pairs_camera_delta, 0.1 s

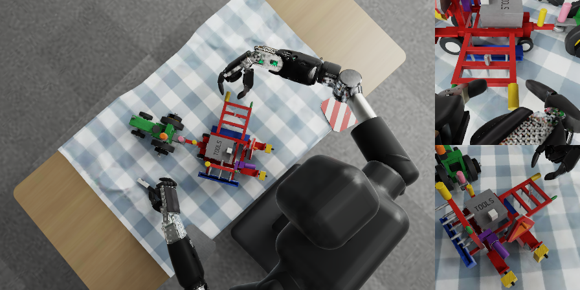R 43 -167 1030, -21 86 47, -97 -25 2, 45, tips 16 15 146, -2 84 141, -2 40 81, -17 39 79, -33 39 78. L -209 142 1074, -58 -32 75, 56 -82 8, 47, tips 7 16 147, 22 86 138, 14 40 79, 28 40 75, 44 41 72. Camera 1104, 0 -10 -99

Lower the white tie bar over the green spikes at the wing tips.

R: position x=+0 y=+0 z=+0 rotation rx=+0.1 ry=+0.0 rz=+0.1 grip=-3 thumb thumb_x=+0 thumb_y=-1 thumb_z=+0 index index_x=+0 index_y=+0 index_z=+0 middle middle_x=+0 middle_y=+0 middle_z=+0 | L: position x=+4 y=-4 z=+1 rotation rx=+0.0 ry=+0.1 rz=+0.2 grip=-3 thumb thumb_x=+0 thumb_y=+0 thumb_z=+0
